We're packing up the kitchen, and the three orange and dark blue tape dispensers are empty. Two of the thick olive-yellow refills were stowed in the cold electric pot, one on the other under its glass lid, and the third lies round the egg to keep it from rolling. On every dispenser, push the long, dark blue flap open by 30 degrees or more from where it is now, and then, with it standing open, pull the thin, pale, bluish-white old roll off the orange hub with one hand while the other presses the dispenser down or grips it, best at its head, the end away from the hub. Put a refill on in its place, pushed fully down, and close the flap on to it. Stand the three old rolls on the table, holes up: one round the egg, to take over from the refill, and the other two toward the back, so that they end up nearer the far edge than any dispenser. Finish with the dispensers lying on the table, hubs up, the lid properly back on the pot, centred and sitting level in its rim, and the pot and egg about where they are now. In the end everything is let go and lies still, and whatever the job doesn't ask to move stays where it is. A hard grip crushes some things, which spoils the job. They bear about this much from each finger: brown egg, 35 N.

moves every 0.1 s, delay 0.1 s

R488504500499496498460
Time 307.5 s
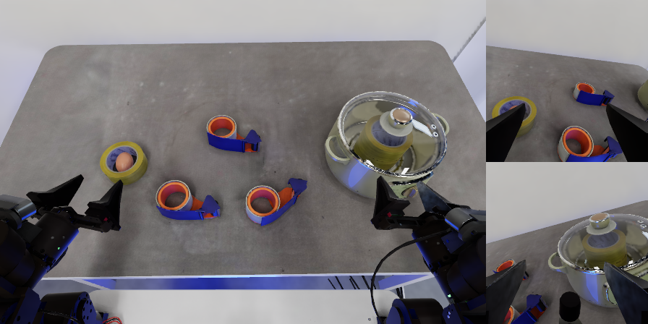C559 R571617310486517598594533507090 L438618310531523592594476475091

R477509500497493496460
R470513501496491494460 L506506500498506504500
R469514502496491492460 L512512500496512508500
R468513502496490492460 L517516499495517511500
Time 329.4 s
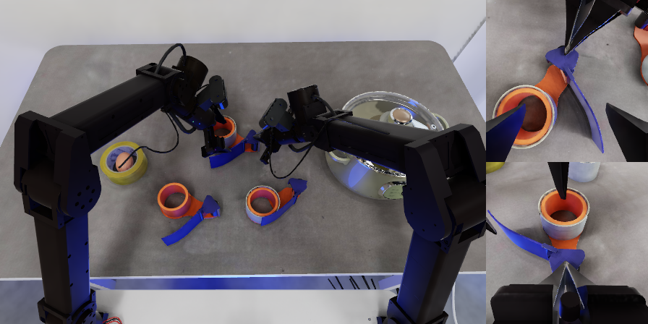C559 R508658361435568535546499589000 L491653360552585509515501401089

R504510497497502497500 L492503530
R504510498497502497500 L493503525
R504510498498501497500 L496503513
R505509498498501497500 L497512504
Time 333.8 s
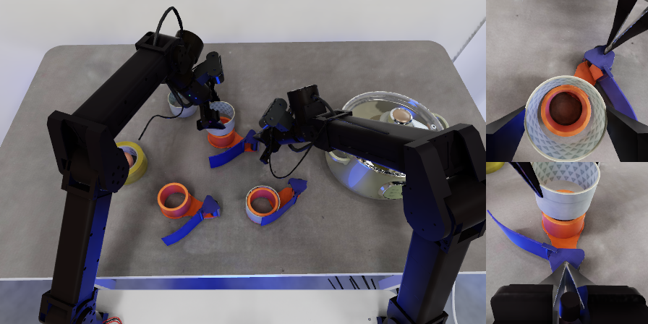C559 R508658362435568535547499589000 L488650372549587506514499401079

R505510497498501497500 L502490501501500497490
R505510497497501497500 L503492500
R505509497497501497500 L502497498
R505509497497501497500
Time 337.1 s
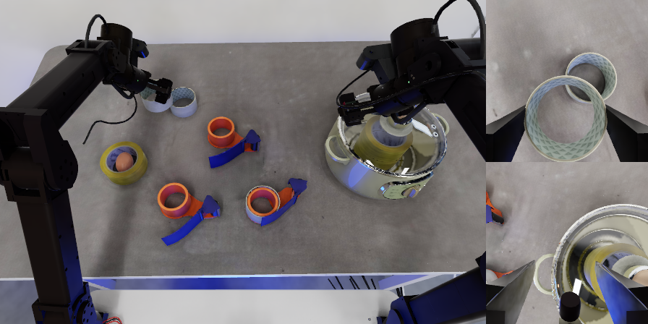C559 R565621351487590541598504522069 L440652395519586547594498466079

R530483495497514499500 L465519516501476502490
R518487498499509500500 L476511512502484501490
R517488499500508500500 L480510510502487501490
R518489499500508500500 L483509510502488502490
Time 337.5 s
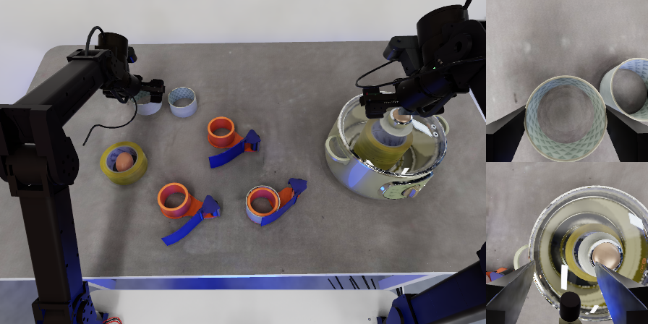C559 R574618348495593537600502509069 L432658398509586549599498485079

R520488499501509500500 L481513509501488502490
R511490500502505500500 L485507507501492502490
R507491501502504500500 L491503506502495502490
R508491502502504501500 L494502505503497502490
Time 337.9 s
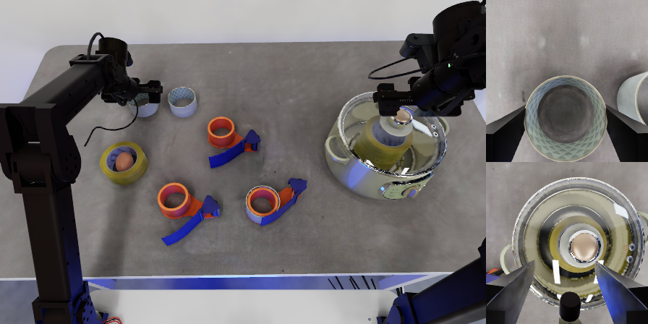C559 R580617347500594534600501499069 L428662400504587549600498496079

R509492502502504501500 L495504504502498502490
R508492501502503501500 L495506502501498503490
R506492502502503500500 L495505502501498503490
R506492502503503500500 L495505502501498502490
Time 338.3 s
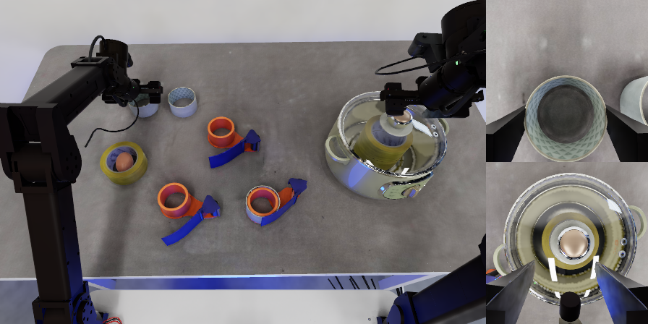C559 R584617346502595532600500494069 L427664400503586550600498497079

R506492502503503500500 L496505503
R506492502503503501500 L496505503
R502492503503502501500 L495503502
R499492504503501501500 L495503501
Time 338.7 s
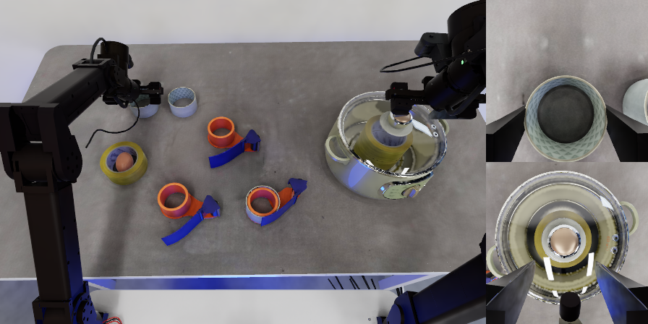C559 R586616345504595531600499491069 L427665401503586551600498498079

R498492504503500501500 L495503500
R498492503504499501500 L495503500
R498492503504499501500 L495503500
R498492504504499501500 L496503499
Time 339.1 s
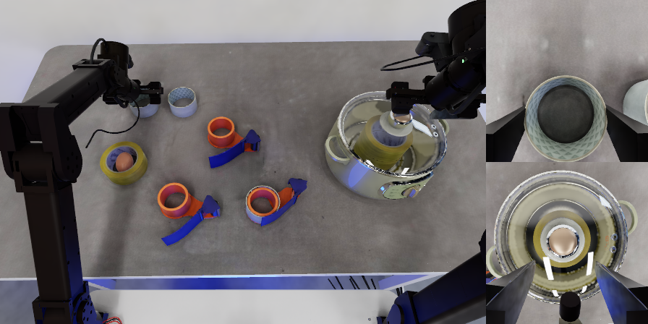C559 R587616345504595531599499490069 L427665401503586552600498498079

R498495503503499501500 L497503499
R498496503 L498502499
R499497502 L498502498
L498502498
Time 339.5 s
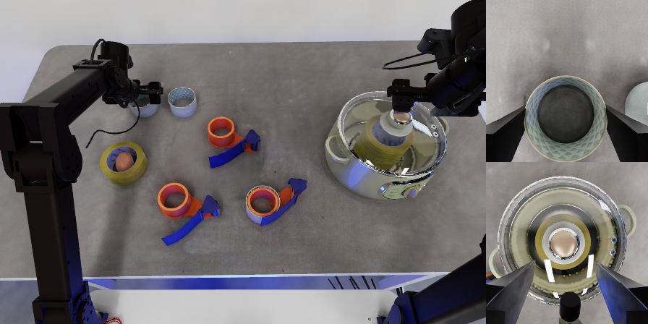C559 R586615346503594533600500490069 L427665401502585552600499498079

L499502498
L500502498
L500502499
hold
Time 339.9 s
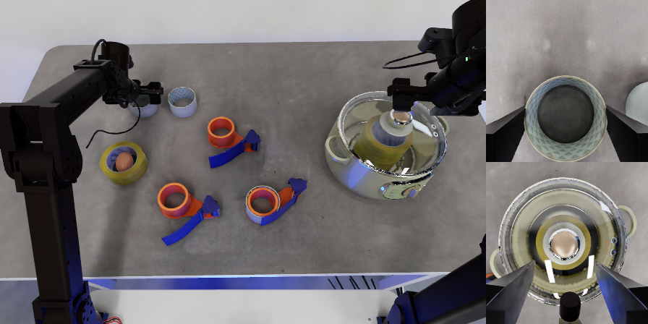C559 R586614346503594534600500490069 L427665401501585552600500498079

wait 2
R500508507
R501516515
R500524516
R500528513
R500524508
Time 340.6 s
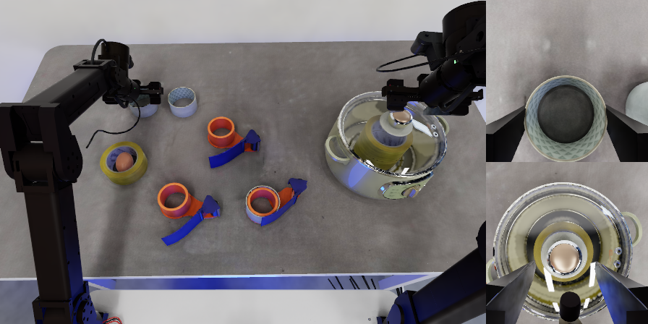C559 R587620351503594534600500490069 L427665401501585552600500498079

R499521504
R499513501500500500460
R499505500500500500460
R499501500500500500460
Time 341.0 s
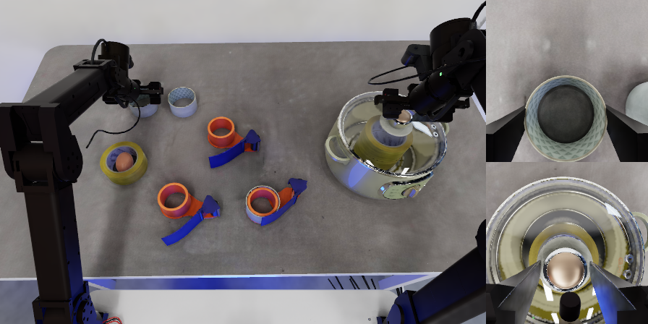C559 R587627352503594534600500490051 L427665401501585552600500498079

R500501499500500499460
R499501499500500499460
R499501499500500500460
R499493499
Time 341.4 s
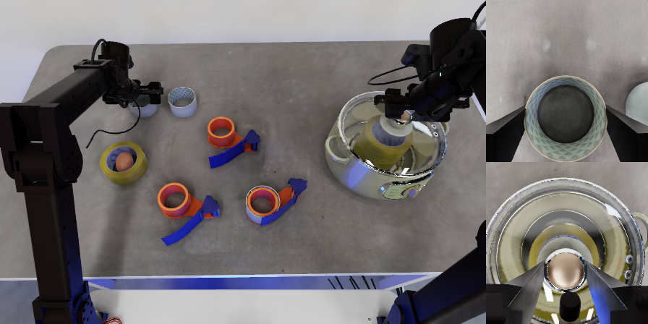C559 R587627353503594534600500490047 L427665401501585552600500498079

R499485499
R500476499
R501469500
R501477502
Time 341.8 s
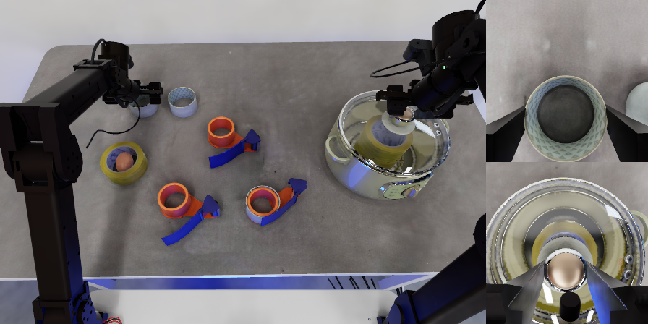C559 R586623352503595531600500491047 L427665401501585552600500498079

R501488502
R501495502
R501494503
R501493504503500499490
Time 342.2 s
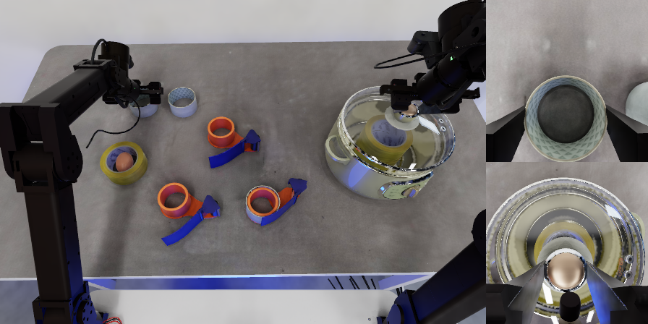C559 R586620351503595531600500491047 L427665401501585552600500498079

R501493504503500499490
R501494503
R501496502
R500497502
